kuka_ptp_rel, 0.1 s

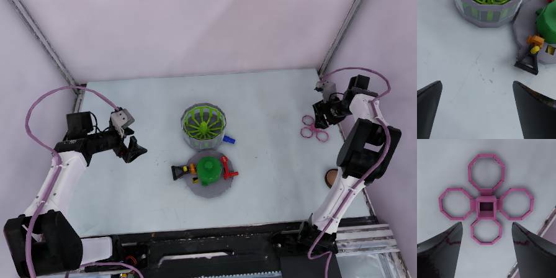R joints -25 122 96 -44 -23 -48, 440 -474 65, 46 21 -86, 43 -90 1, 54. L joints 5 81 58 -29 49 44, 344 225 177, 48 -72 -50, -83 -55 -1, 83. Camera -91 5 923, 49 -2 -87, -7 -100 -1

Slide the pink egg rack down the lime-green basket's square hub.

R: PTP_REL {A1 0.30, A2 0.34, A3 -0.28, A4 0.62, A5 0.00, A6 0.20}
R: GRIP(55.2)
L: GRIP(83.3)
